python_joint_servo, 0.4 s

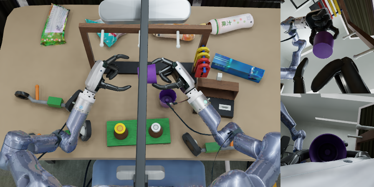R joints 34 -104 30 -64 66 -60 265, 415 -40 245, -14 89 43, 98 9 15, 63, tips -14 82 142, -25 130 153, -27 73 96, -43 81 86, -57 79 69. L joints -40 -106 -15 -64 91 82 -43, 418 51 250, -7 -96 29, 87 8 49, 84, tips 28 67 142, 42 139 148, 37 72 86, 53 78 76, 67 77 62. Camera -72 0 1278, 38 0 -93, 1 -100 0
right.servo_j([0.586, -1.810, 0.517, -1.108, 1.157, -1.039, 4.627])
right.gripper.move(0.063)
right.move_thumb(-0.014, 0.082, 0.142)
right.move_index(-0.025, 0.130, 0.153)
right.move_middle(-0.027, 0.073, 0.096)
right.move_ring(-0.043, 0.081, 0.086)
right.move_little(-0.057, 0.079, 0.069)
left.servo_j([-0.692, -1.846, -0.269, -1.118, 1.585, 1.434, -0.750])
left.gripper.move(0.084)
left.move_thumb(0.028, 0.067, 0.142)
left.move_index(0.042, 0.139, 0.148)
left.move_middle(0.037, 0.072, 0.086)
left.move_ring(0.053, 0.078, 0.076)
left.move_little(0.067, 0.077, 0.062)

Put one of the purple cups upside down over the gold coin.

right.servo_j([0.637, -1.863, 0.518, -1.018, 1.156, -1.086, 4.735])
right.gripper.move(0.046)
left.gripper.move(0.082)
